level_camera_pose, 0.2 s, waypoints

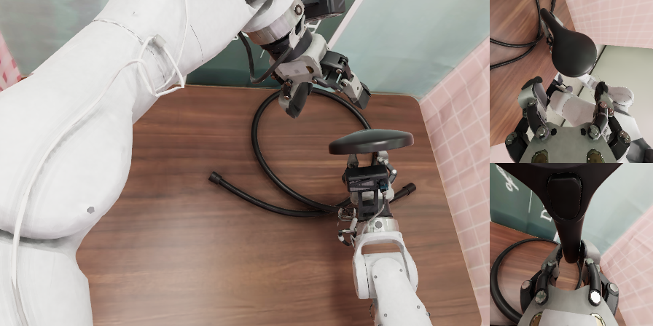R 414 687 379, -9 -10 99, 89 -45 3, 32. L 254 495 333, 73 62 -27, 55 -78 -31, 90. Camera 871, 23 89 41, 97 -25 0
R603672345491490599589455503032 L563624333573562473555422469090

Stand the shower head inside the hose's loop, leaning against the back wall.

R602675351492496600592460506000 L559625337575562476555422471090
